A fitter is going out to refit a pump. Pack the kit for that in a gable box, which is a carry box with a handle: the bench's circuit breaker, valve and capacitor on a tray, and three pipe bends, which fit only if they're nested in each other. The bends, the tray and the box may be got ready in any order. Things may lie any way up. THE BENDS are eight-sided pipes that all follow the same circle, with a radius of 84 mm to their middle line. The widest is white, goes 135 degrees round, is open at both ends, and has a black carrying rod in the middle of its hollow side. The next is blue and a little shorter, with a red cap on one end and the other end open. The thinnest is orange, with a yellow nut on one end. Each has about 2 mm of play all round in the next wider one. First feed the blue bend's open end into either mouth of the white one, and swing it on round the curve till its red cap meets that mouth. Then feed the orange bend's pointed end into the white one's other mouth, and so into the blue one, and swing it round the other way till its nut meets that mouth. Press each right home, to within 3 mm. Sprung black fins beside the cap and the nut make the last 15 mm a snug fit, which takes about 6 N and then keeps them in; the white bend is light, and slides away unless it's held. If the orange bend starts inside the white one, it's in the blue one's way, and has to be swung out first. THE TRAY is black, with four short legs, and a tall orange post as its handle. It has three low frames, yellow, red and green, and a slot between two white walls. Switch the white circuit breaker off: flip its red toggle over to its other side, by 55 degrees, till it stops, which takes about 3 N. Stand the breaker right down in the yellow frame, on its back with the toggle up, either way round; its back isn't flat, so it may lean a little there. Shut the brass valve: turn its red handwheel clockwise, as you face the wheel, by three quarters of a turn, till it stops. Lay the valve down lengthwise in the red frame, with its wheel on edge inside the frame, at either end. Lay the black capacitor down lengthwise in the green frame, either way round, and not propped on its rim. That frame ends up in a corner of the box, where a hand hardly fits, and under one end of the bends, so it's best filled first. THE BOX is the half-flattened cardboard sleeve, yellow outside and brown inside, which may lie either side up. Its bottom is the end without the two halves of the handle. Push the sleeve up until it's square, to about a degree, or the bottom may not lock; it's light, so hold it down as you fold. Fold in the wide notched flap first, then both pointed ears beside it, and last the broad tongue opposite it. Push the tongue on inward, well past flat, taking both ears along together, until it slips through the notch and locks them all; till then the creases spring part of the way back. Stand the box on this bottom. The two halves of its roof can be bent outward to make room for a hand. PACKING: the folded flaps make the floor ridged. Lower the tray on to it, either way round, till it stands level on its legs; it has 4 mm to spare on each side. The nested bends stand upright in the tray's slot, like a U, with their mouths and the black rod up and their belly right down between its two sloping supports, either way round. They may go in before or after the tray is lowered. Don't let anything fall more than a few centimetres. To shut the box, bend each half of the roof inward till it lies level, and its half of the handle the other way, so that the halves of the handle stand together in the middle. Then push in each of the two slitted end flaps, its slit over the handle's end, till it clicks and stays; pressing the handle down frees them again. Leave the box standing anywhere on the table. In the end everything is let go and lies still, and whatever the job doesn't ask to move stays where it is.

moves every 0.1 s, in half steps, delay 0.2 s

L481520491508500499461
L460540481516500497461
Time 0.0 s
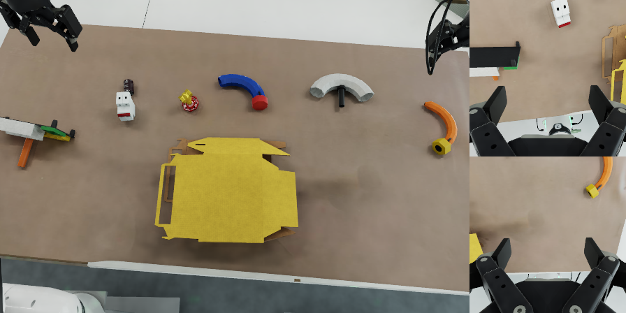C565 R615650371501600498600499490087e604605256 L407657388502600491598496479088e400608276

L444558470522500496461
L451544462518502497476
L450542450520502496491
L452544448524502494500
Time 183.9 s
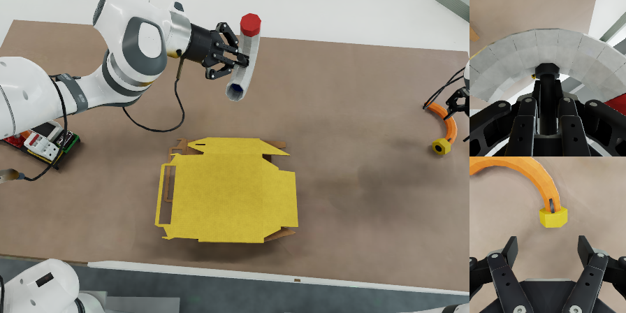C565 R657718372493600496548500412074e612611273 L510677397580558515524446581017e396614292

R537518505499490490500
R534518503499490490500
R533516506499492492500
R529516506499492492500
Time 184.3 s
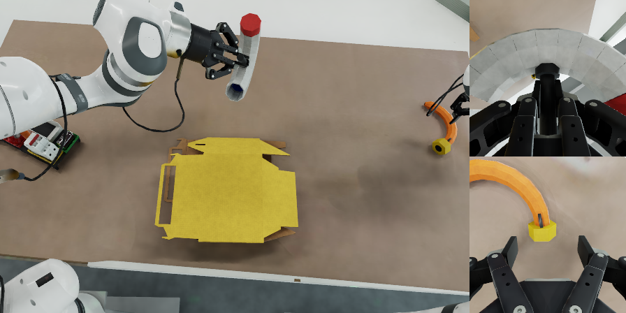C565 R663720371499600494551496414074e613612274 L510677397580558515524446581017e396614292

R529516506499494492500
R529516506499494492500
R529516506500494494500
R523516508500494496500
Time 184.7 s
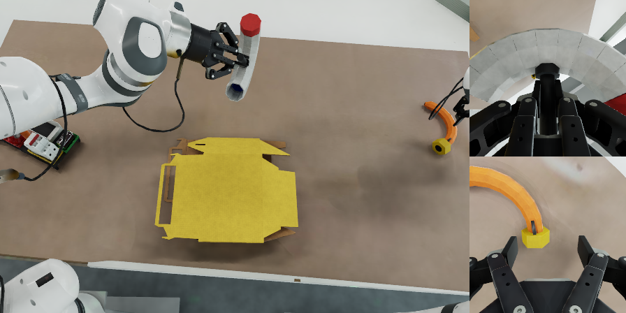C565 R666721370502600493553493416074e613612274 L510677397580558515524446581017e396614292

R517514509502494496500
R515512511
R511510511
R511510509
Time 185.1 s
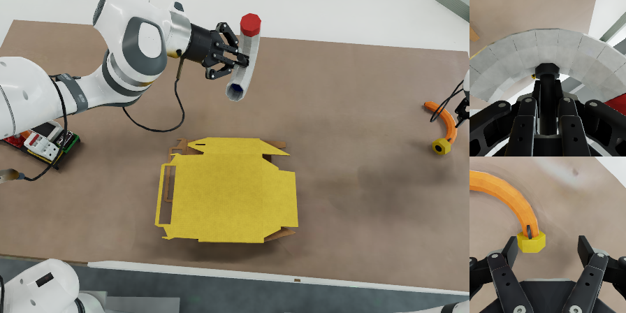C565 R667721370504600492554492416074e613613275 L510677397580558515524446581017e396614292

R509510509
R509510509
R509510509
R509510509
R509510509
R509508507
R506506506
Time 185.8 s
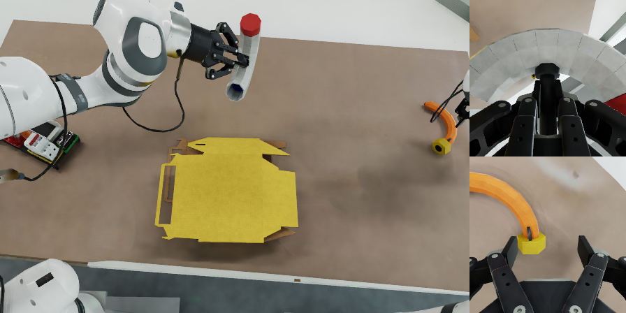C565 R668722370504600493555492417074e613613275 L510677397580558515524446581017e396614292

R504504504
R504500504
R504498504
R504498502
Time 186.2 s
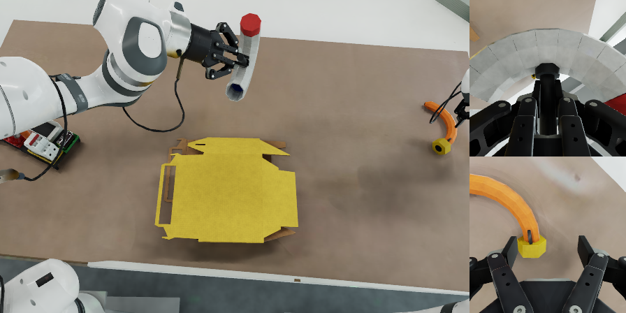C565 R668723371505600493555492417074e613613276 L510677397580558515524446581017e396614292

R504498502
R504498502
R504498502
R504498502
R502498502
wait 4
R476514502
R452530500
R452530500
R444536496
R445536494
R457528493500506500500
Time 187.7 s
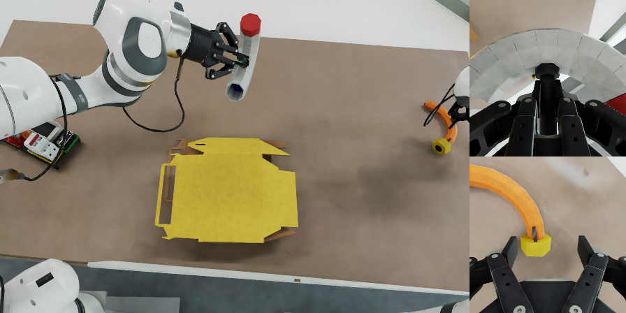C565 R665726371505600493557492419074e613613276 L510677397580558515524446581017e396614292

R463532491500506500500
R471532492500506500500
R477528494500508500500
R484528495500508500500
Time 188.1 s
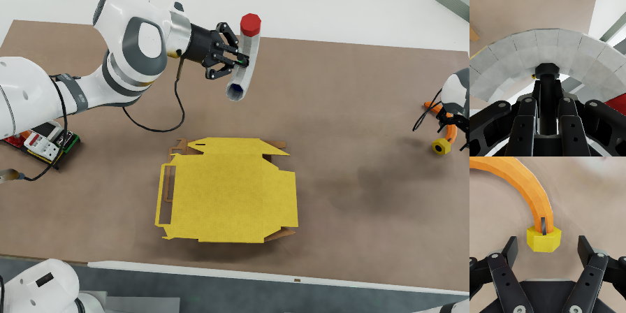C565 R659731371505600493558492419074e612613276 L511677397580558515524446581017e396614292

R486526497500506500500
R486526497500506500500
R486526499500506500500
R486520499502506500500
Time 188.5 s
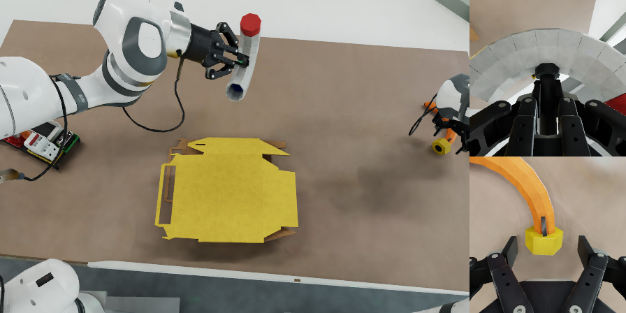C565 R659734370505600493558492419074e612614277 L510677397580558515524446581017e396614292

R486518499502506500500
R488518499500508500500
R488518497500508500500
R488514499500508500500
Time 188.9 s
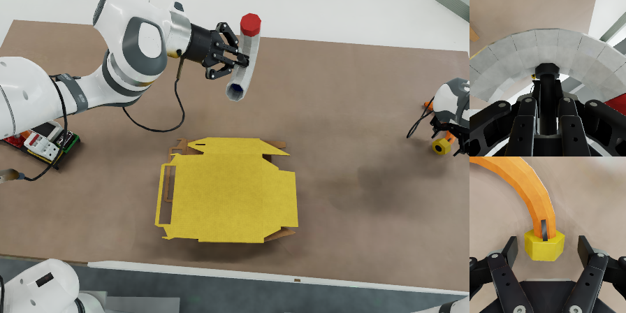C565 R659737370505600493558491419074e612614278 L511677397580558515524446581017e396614292

R488512501500506500500
R486508501502506500500
R486504501502506500500
R486504499500506500500
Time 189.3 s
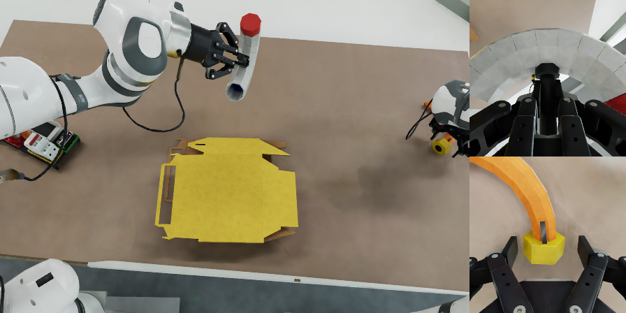C565 R659739369505600493558491419074e612615279 L511677397580558515524446581017e396614292

R486504499500506502500
R486504499500506502500
R486504499500506502500
R486504499500506502500
R486504499500506502500
R486502499500506502500
R490502499
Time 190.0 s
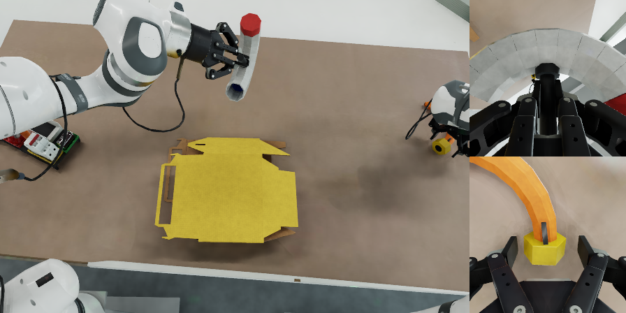C565 R659739370505600493558491419074e612615279 L511677397580558515524447581017e396614292

R492500499
R494500498
R494500498
R494498500
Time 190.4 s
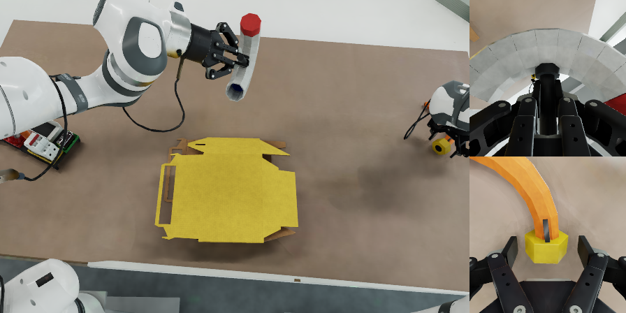C565 R658739369505600493556491418074e612615279 L511677397580558515524447581017e396614292

R496498500
R496498500
R496498500
R496498500
R496498500
R496498500
R496498500
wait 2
R500498498500500500460
R500498498500500500460
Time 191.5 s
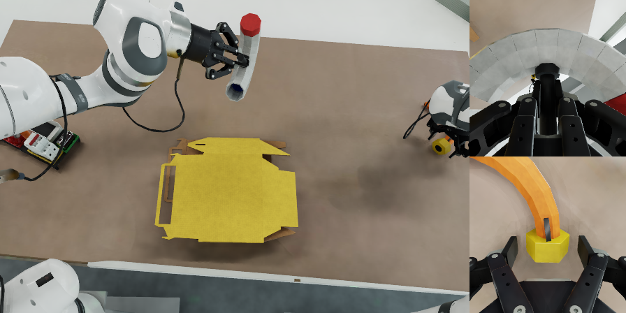C565 R657739370505600493556492417074e612615279 L511677397580558515524447581017e396614292

R500498498500500500460
R500498498500500500460
R500498498500500500460
R500498498500500500460
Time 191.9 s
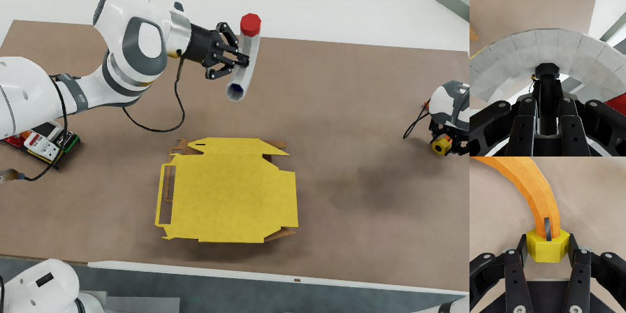C565 R657739370504600493556492417050e612615279 L511677397580558515524447581017e396614292

R500498498500500500460
hold
hold
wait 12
R500468500
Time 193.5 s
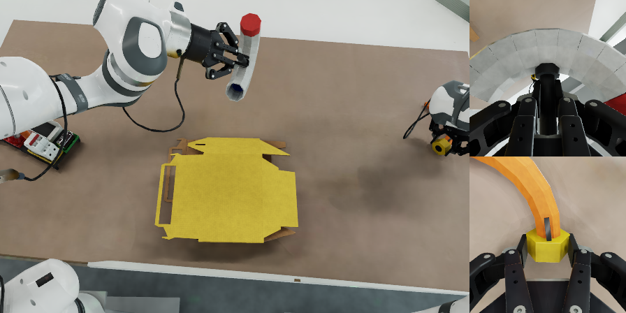C565 R657739369504600493556492417050e612614278 L511677397580558515524447581017e396614292

R500436500
R490410503502508504490
R480394506503516508490
R461400509505528516490
R445414512506536522490
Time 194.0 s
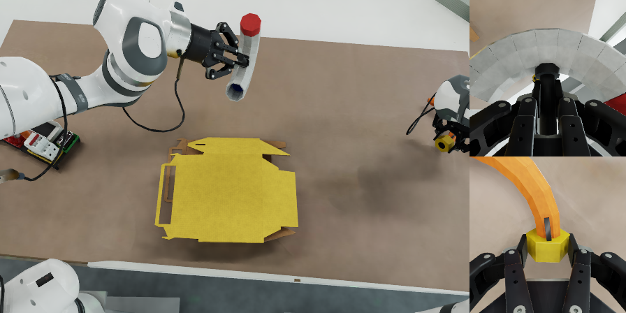C565 R656732369503600494554493416050e611613275 L511677397580558515524447581017e396614292

R435430515504542524490
R429442515502544526490
R425446518500544526490
R423446520500544528490
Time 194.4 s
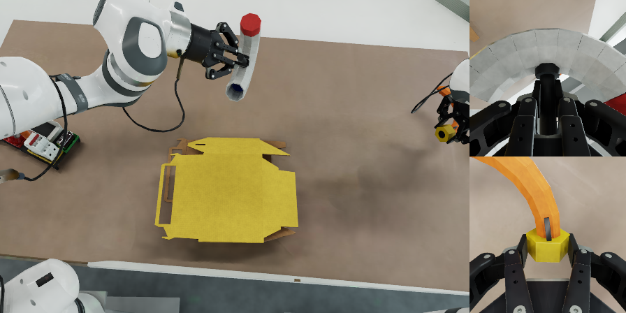C565 R649719370493600498540501408050e610609268 L511677397580558515524447581017e396614292

R421444520498544528490
R421442520498544528490
R421440520496542528490
R421440518494542529490
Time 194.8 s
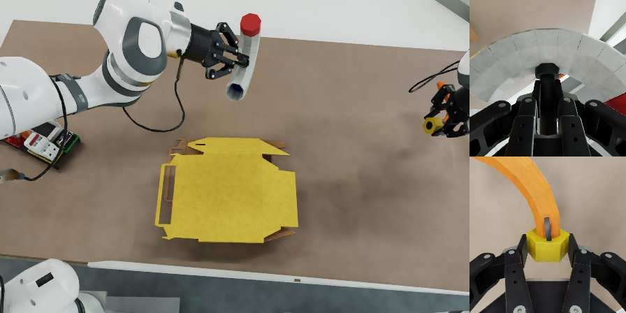C565 R635710372476597503514506401050e609608264 L511677397580558515524447581017e396614292

R421440518492542531490
R421440518490542531490
R423440520488540531490
R423440520488540531490
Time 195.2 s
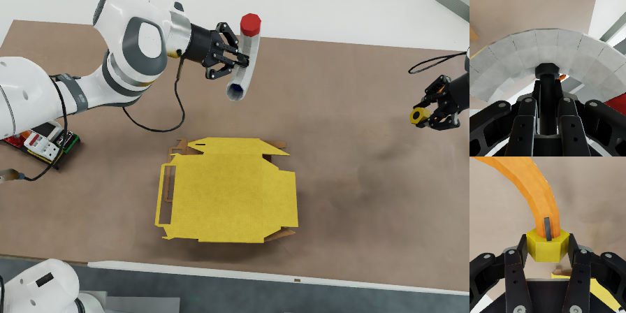C565 R622702374461592508490504401050e608607260 L511677397580558515524447581017e396614292

R421440520486538531490
R421440518484538533490
R421442518482536533490
R421442516482536533490
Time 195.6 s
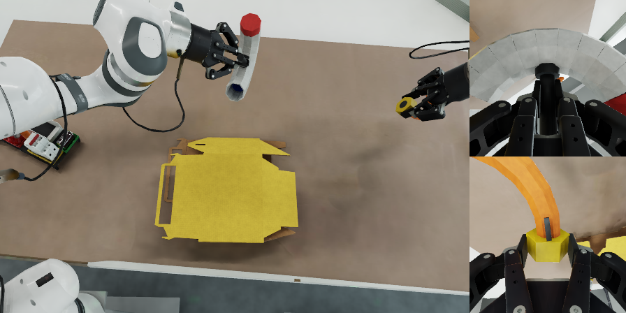C565 R609693376448584512469495405050e608606258 L511677397580558515524447581017e396614292

R421442516481534534490
R421442516481534534490
R421444514479532534490
R421446512477532536490
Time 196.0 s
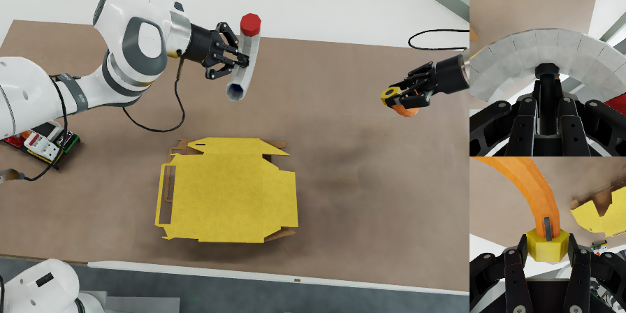C565 R597684378436575516454479414049e607605256 L511677397580558515524447581017e396614292

R421446510475530536490
R420448508475530536490
R420448508475528536490
R418446508473526536490
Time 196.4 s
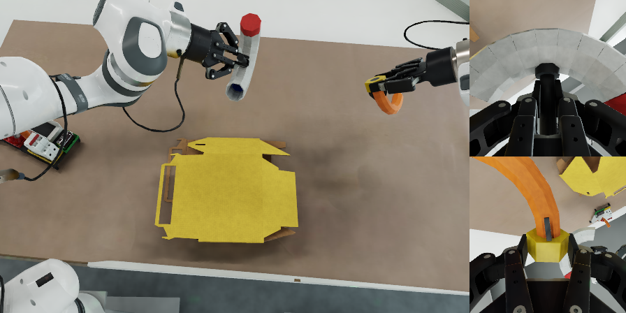C565 R584675381425563520446460426049e606605254 L511677397580558515524447581017e396614292

R421446510473526538490
R421446510471524538490
R423448512471522538490
R423450512469522536490
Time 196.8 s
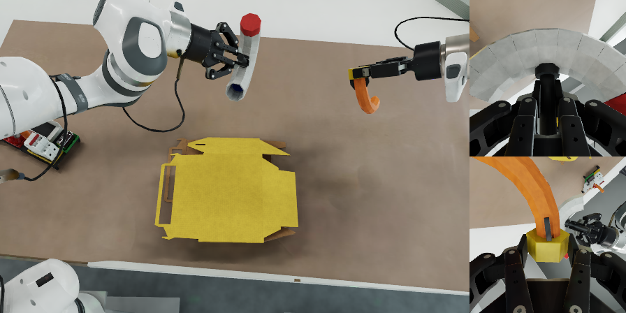C565 R571666382416550523447439440049e605605252 L511677397580558515524447581017e396614292

R421450512469520536490
R421450514469520536490
R421450516469518536490
R423450516467518539490
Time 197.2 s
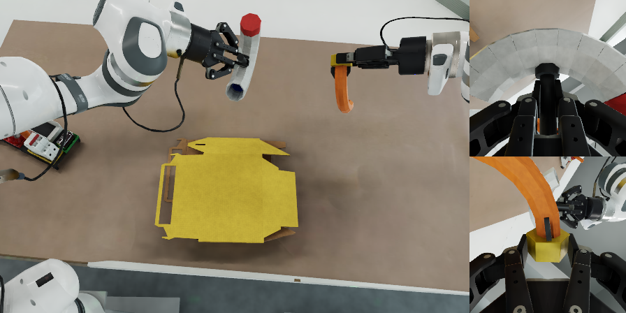C565 R559658383410535525457421456049e604605252 L511677397580558515524447581017e396614292

R423450516467516539490
R423450516467514539490
R421452518465512537490
R419456520465510537490
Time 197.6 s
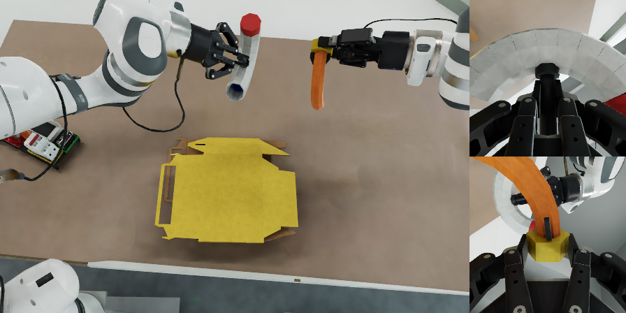C565 R546649385406520527473407474049e603605252 L511677397580558515524447581017e396614292

R419468522468508533490
R422480526472506528490
R422498532481504517490
R425508536489502509490
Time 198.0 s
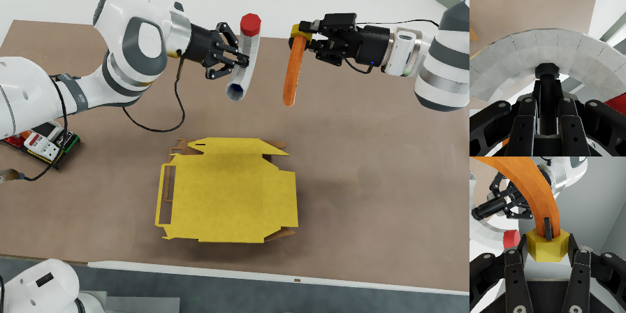C565 R534641386404505528492401490049e601605252 L511677397580558515524447581017e396614292

R425518542494502504490
R423518548
R426520552
R430522552
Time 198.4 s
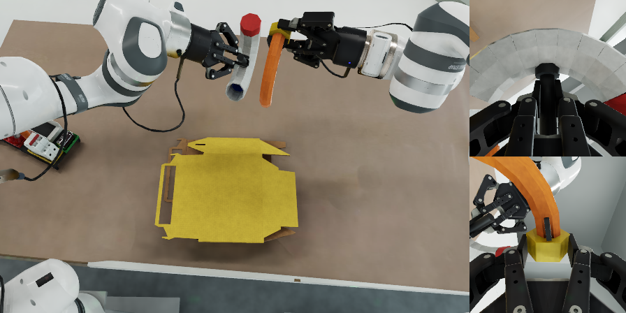C565 R523641386404502529497400497049e599605254 L511677397580558515524447581017e396614292

R444520548
R451518546
R461514543
R465512541
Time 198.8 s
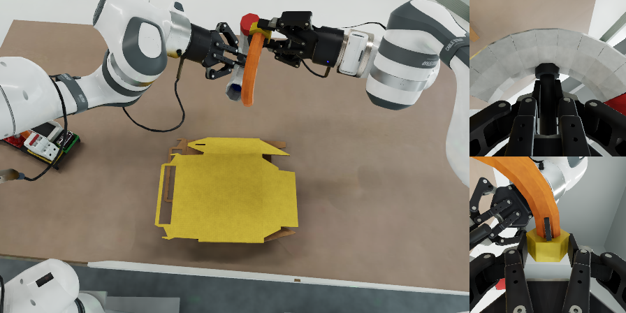C565 R513644389404502529498400499049e597606258 L511677397580558515524447581017e396614292

R469510538
R471510536506502500490
R473510536
R473510536
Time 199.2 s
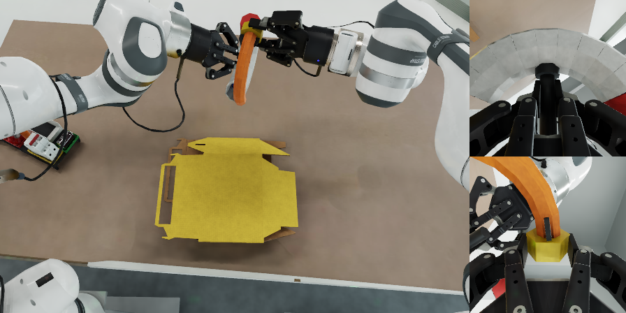C565 R510645391404502529498400499049e596607261 L511677397580558515524447581017e396614292

R473510536
R477510534
R482508531
R486506529
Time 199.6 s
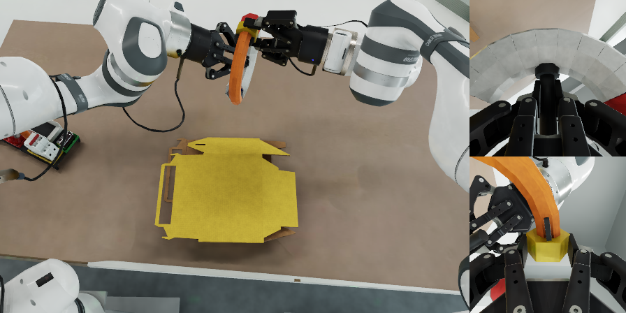C565 R507646392404502528498400499049e595607263 L511677397580558515524447581017e396614292

R488504529
R490504529
R490504529
R490506527
R490506527
R490506527
R490506527
R490506527
R490506525
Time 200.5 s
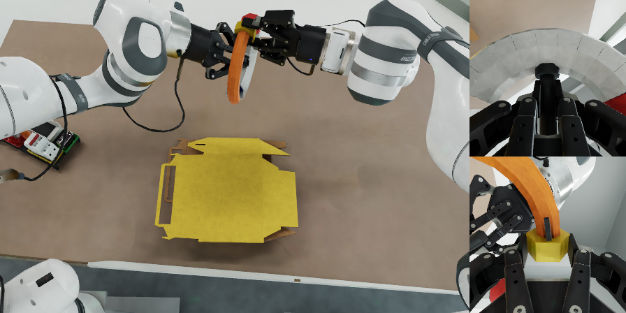C565 R506646392404502528497400499049e595608264 L511677397580558515524447581017e396614292

R493504519
R497502512
R501498508
R502496504
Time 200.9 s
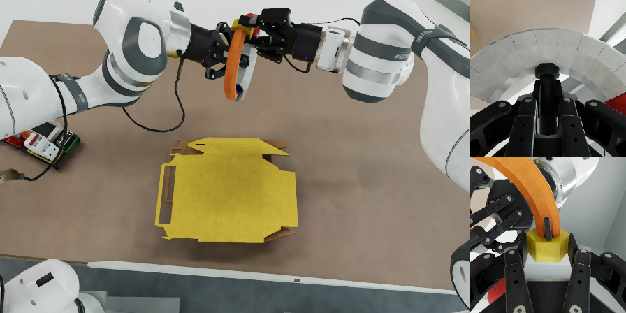C565 R505647395404502529497400497049e594608266 L511677397580558515524447581017e396614292

R504496502
R504496502
R504496500
R504496500
R504496496504502498490
R504496494508502495490
R503496488512502493490
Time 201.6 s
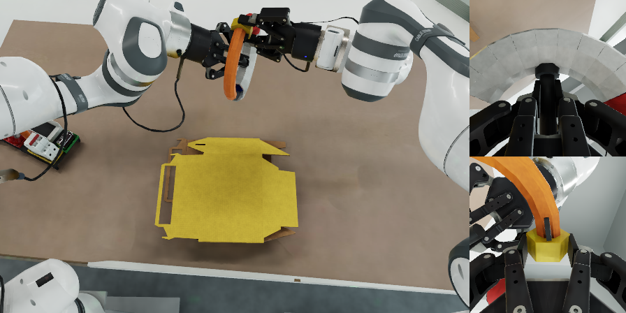C565 R505647395404502529497400497049e594609266 L511677397580558515524447581017e396614292

R503494484513502491490
R502494480515502493490
R502492476517500493490
R504492472517500493490
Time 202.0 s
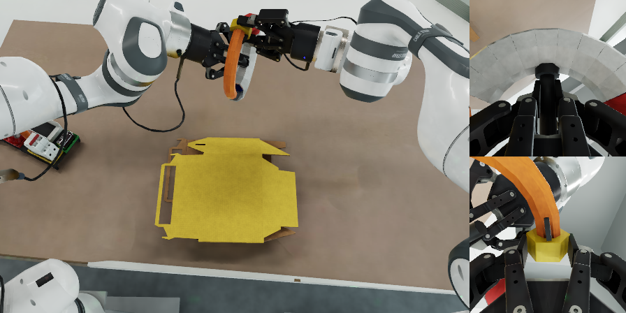C565 R504648396405503530495401491049e594609266 L511677397580558515524447581017e396614292

R506494469517500493490
R505496465517500493490
R505498463517502493490
R505498462517502493490
